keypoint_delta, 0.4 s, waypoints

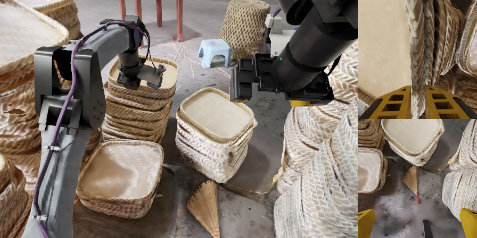R 172 236 323, 2 89 46, 100 0 -5, 93. L -139 421 638, -4 90 43, -16 42 -89, 11. Camera 786, 2 67 74, 100 -4 0

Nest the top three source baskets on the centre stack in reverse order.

R500500500 L512454484514484537515481524
